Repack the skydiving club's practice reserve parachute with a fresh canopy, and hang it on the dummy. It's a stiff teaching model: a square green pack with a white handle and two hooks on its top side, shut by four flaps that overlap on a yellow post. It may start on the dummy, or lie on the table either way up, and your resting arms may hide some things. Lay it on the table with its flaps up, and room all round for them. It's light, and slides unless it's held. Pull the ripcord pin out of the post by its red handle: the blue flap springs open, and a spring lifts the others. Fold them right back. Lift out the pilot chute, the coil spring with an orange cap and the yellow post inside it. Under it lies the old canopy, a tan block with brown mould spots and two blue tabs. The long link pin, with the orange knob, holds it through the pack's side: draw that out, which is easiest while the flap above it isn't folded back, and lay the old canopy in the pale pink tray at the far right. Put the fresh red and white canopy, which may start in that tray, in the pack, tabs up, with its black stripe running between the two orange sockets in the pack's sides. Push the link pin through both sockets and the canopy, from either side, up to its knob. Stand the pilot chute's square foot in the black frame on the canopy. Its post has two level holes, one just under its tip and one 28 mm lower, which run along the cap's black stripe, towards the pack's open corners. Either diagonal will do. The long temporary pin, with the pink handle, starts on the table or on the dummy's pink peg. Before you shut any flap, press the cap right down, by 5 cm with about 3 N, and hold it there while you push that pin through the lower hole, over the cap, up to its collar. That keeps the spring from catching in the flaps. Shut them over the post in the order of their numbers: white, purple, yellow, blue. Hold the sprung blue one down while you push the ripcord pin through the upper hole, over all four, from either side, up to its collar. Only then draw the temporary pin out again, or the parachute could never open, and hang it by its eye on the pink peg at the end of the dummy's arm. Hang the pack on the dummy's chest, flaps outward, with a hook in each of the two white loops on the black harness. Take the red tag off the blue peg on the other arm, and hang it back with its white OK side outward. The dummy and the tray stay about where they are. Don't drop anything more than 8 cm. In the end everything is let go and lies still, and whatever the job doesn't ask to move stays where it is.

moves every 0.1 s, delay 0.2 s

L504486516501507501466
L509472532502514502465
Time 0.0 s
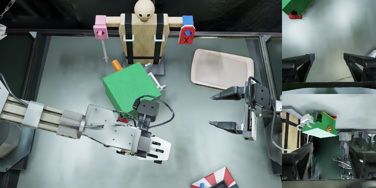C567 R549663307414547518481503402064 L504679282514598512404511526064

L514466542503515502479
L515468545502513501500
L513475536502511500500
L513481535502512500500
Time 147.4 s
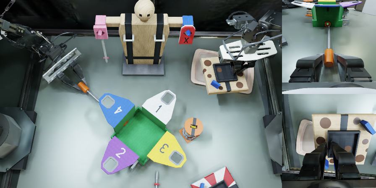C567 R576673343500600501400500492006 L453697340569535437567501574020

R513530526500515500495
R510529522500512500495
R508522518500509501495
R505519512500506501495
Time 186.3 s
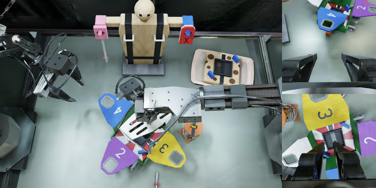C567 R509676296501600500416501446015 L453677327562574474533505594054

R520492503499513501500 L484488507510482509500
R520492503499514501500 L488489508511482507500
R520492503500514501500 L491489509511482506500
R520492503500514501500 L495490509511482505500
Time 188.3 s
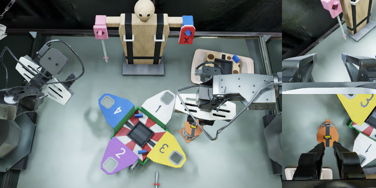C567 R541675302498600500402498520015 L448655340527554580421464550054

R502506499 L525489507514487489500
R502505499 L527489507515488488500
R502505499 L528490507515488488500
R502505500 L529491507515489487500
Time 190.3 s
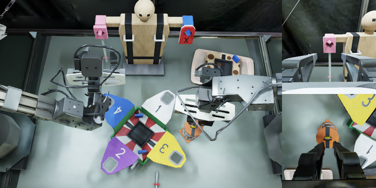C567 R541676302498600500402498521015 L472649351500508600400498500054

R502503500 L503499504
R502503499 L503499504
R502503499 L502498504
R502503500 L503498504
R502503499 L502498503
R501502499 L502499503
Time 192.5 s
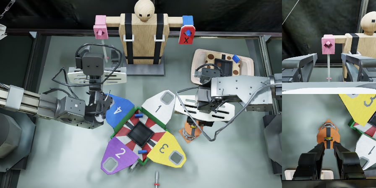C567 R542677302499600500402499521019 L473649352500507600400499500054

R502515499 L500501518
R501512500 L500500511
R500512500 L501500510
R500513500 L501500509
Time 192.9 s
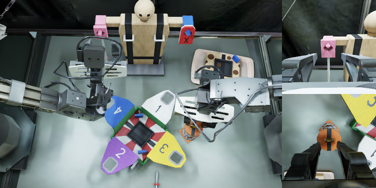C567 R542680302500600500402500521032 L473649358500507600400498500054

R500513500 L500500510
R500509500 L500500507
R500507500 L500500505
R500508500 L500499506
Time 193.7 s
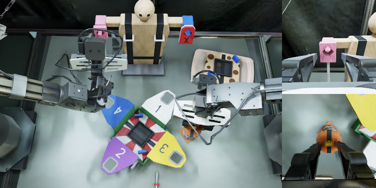C567 R542686302500600500402500521032 L473650363500507600400498500054

R501504500 L500500502
hold
hold
hold
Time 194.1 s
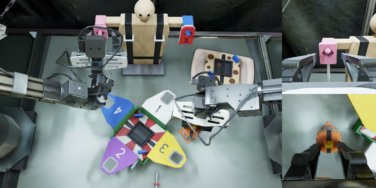C567 R542688302499600500402499521032 L473650365500507600400498500054

hold
R501501500500500500468 L501499500500501500460
R500501500500500500468 L501499500500501500460
R501501500500500499482 L500499500500500500460
R500500500500500500482 L500499499500500500463
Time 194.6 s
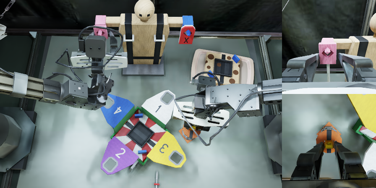C567 R542688302499600500402499521019 L473650365500507600400498500039

R501501500500500499482 L500499499500500500463
L499499500500500500463
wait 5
R500487500 L500495497
R500474500 L500490496
R498462500 L499489490
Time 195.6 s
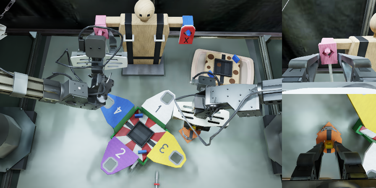C567 R542688302500600500402500521019 L473650365500507600400498500037

R494455500500500503490 L501488484
R494455501500500503490 L502489476
R494454501500500503490 L501488472
R494454500500500504490 L495488466500504503490
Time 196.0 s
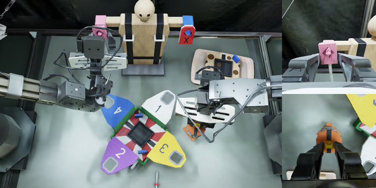C567 R544679302503600500402503521019 L473647362500507600400498500037

R495453500500500504490 L488489463500508507490
R495466500500500503490 L489494475500507506490
R492468500500499503490 L483498479499509509490
R489464500500498503490 L476501479499512513490
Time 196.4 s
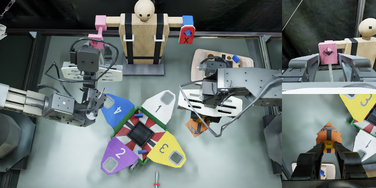C567 R544666301502600500402502521019 L471643351506507600400495506037

R477468498500495503490 L473501475499515515490
R466477497500493503490 L474502473499517516490
R459489495500491502490 L475503474499517517490
R457493493500490502490 L476505474499517517490
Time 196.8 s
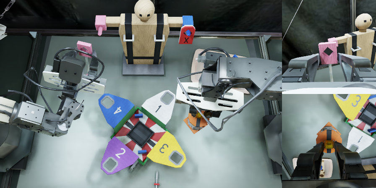C567 R539657302502600500402502519019 L464642343519509598404480521037

R456495493500489502490 L477506474499517516490
R455495493500489503490 L479507474499517516490
R456494493500490503490 L481507474499517516490
R456493494500490503490 L482508474499517517490
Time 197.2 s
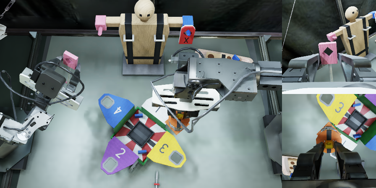C567 R525657301502600500400502509019 L455641335537516592416463540037

R456493492500490502490 L484508474499517517490
R456493492500489502490 L485509474500516517490
R463498492500491503490 L488510474500516517490
R469503493500492503490 L490510474500516517490
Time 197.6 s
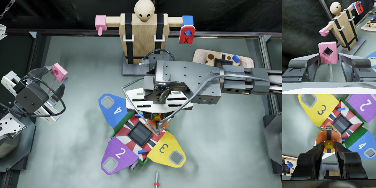C567 R511658300503600500400503499019 L449642326551525582434450556037

R481509495500495503490 L493510474500516517490
R490512496500497503490 L495510474500517517490
R494504497501498504490 L497510473500517517490
R497499497501498502490 L499509472500516517490
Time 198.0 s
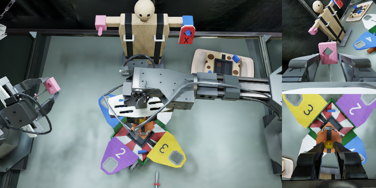C567 R502663300503600500400502492019 L445645317561536570458440568037

R498494496500498502490 L501508471499516516490
R498493495 L501507471499517516490
R498491495500498503490 L501507470499517516490
R498492496500498502490 L501507470499517516490
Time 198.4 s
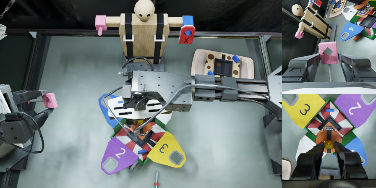C567 R502666300502600500400502492019 L444648309565549558485434573037

R498491496500498502490 L501507470499517516490
R498491496 L500508470499517516490
R498491495500498503490 L501509469499517516490
R497490495500498503490 L502508469499517516490
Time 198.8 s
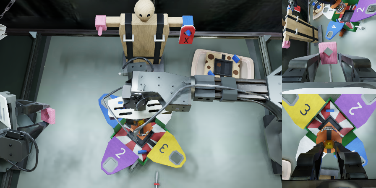C567 R502666300502600500400502492019 L444650300565563544514434574037

R498490496500498503490 L504509470499516516490
R498489496500498503490 L506510471499515516490
R498489496500498503490 L509510470498515516490
R498489496500498503490 L510511471498515516490
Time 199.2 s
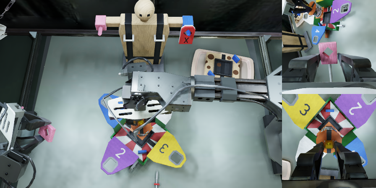C567 R502667300502600500400502492019 L444653290559575530542440568037

R498489496500498503490 L513512471498515516490
R498489496500498502490 L515512470498515516490
R498489496500498503490 L517512470497515516490
R498489496500498503490 L518512470497515516490
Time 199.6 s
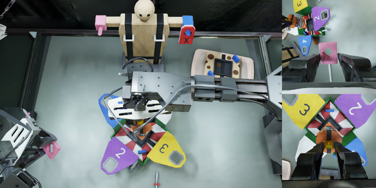C567 R502667300502600500400502492019 L447657281548586519566451557037

R497489495500498503490 L520513470497515516490
R498489496500498503490 L521514470497515516490
R498489496500498502490 L523514470497514516490
R498489496500498503490 L524514470497514515490
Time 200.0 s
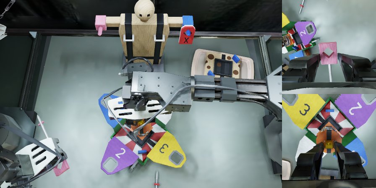C567 R502667300502600500400502492019 L452661272532594510585467541037

R498489496500498503490 L523513473497513514490
R497489496500498503490 L521512476497511513490
R498489496500498503490 L518509480498509511490
R498489496500498503490 L512506486498505507490
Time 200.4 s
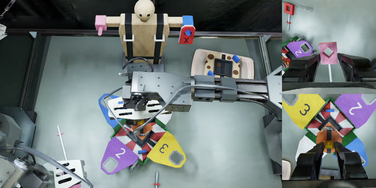C567 R502667300502600500400502492019 L459665263516599505596484524037

R498489495500498503490 L510505488498504505490
R498489496500498503490 L509505488498504505490
R498489496500498503490 L509505489498504505490
R498489496500498502490 L508504490498504505490
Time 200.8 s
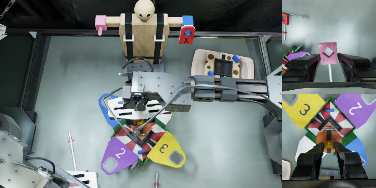C567 R502667300502600500400502492019 L463668259507600503598492516037

R498489496500498502490 L508503491498503504490
R498489496500498503490 L507503491498503504490
R497489496500498503490 L508503491498503503490
R497489496500498503490 L506503492498502504490
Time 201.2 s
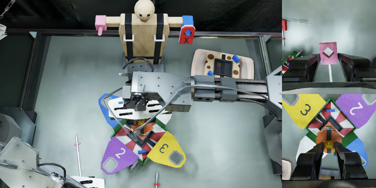C567 R502667300503600500400503492019 L465669256502600503599498510037

R497489496500498503490 L504502494
R497489496500498503490 L503500495
R497489496500498503490 L502500496
R497489496500498503490 L502500497
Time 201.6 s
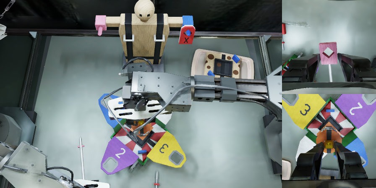C567 R502667300503600500400503492019 L467670255499600503600501508037

R497489496500498503490 L502500497
R497489496500498503490 L502500496
R497489496500498503490 L502500496
R497489496500498503490 L501500496
R498489496500498503490 L501500496
R497489497500499503490 L502500497
R497490498 L501501498
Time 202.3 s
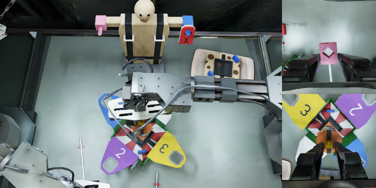C567 R502667299503600500400503491019 L467670254498600502600502508037

R497489498500499503490 L501501498
R497489498500499503490 L501500498
R497489498500499503490 L501500498
R498489498 L501500498
R498489497500499503490 L501500498
R497489498500499503490 L501500498
R497489498500499503490 L501500498
R498489498 L501500498
R497490498 L501500498
R497489498500499503490
R497489498500499503490
R498489498
R498489498
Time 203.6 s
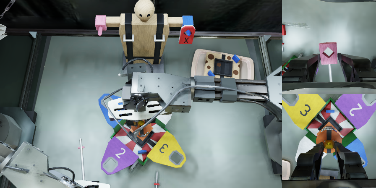C567 R502667299502600500400502491019 L467670254498600501600502508036

R497490498
R497489498500499503490
R498497498
R498503498
R499509498
R500512498
R500513498
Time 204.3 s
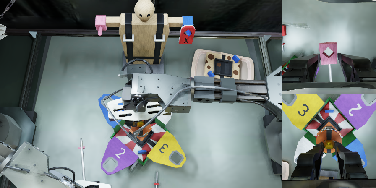C567 R501668299501600500400501491019 L467670254498600501600502508036

R500511498
R500511498
R501507498
R501506498
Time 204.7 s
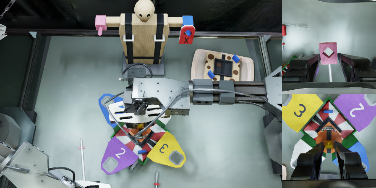C567 R501673299500600500400500491019 L467670254498600501600502508036

R501508498
R501509498
R500509498
R500509498
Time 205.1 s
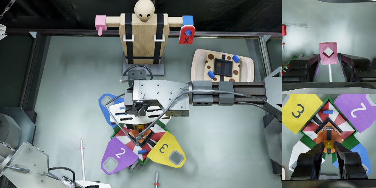C567 R501675299500600500400500491019 L467670254498600501600502508036

R500506498
R501503498
R501502498
R501501498
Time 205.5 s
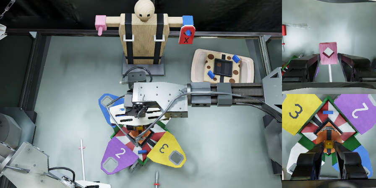C567 R501677299500600500400500491019 L467670254498600501600502508036

R501501498
R501501498
R501501498
hold
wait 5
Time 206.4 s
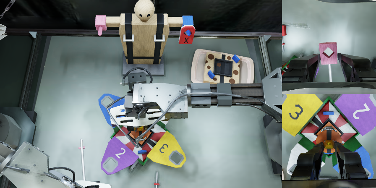C567 R501678299500600500400500491019 L467670254498600501600502508036

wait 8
R500502501
R500505501
R500507501
R499508501
R500510501
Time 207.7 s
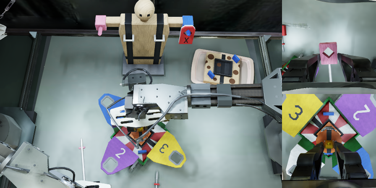C567 R501679298500600500400500490019 L467670254498600501600502508036

R500511501
R501510501
R502508500
R501506500
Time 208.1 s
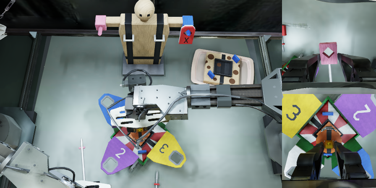C567 R501680298499600500400499490019 L467670254498600501600502508036

R501505500
R501505500
R501505500
R501505500
R501504500
R501504500
R500504500
R501504500
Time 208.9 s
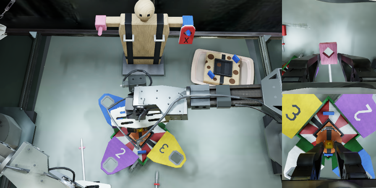C567 R501681299499600500400499490019 L467670254498600501600502508036

R501503500
hold
hold
R500501500500500500514
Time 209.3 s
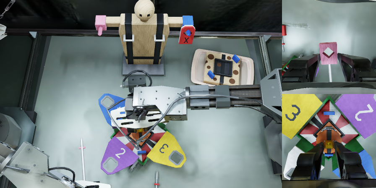C567 R501681299499600500400500490019 L467670254498600501600502508036

R500501500500500500514
R500501500500500500511
hold
hold
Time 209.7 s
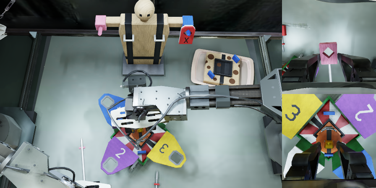C567 R501682299499600500400499490031 L467670254498600501600502508036

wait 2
R500505500
R500510500
R500511500
R500509500
R500509500
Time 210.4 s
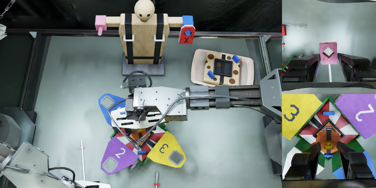C567 R501683299499600500400499490031 L467670254498600501600502508036

R501510500
R501511500
R501512500
R501509500
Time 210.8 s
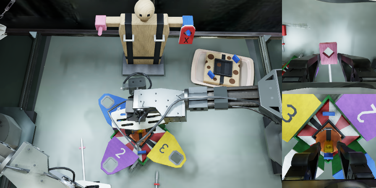C567 R501685299499600500400499490031 L467670254498600501600502508036

R501506500
R501504500
R500504500
R500504500
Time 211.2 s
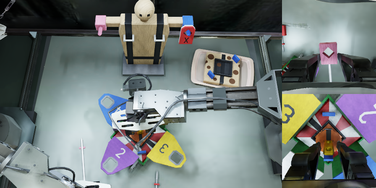C567 R501687299499600500400499490031 L467670254498600501600502508036

R500504500
R501503500
R501503500
R501503500 L515502499500501499490
R501503500 L530505500500502498490
R501503500 L538504500
R501503500 L541503500499501498490
R501503500 L543503500499502498490
R501503500 L540503500498502497490
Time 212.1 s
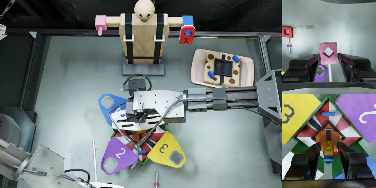C567 R501687299499600500400499490031 L476672253499600501600501506036

R501503500 L541503500499501497490
R501503500 L542502500499501497490
R501503500 L540502500499502498490
R501503500 L536504503499502498490
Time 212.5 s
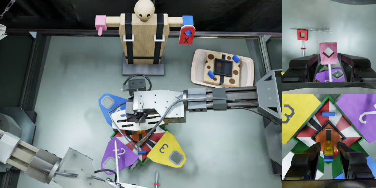C567 R501687299499600500400499490031 L490674253501600500600499504036

R501503500 L530505506
R501503500 L525505506498500498490
R501503500 L520503504
R501503500 L513504506
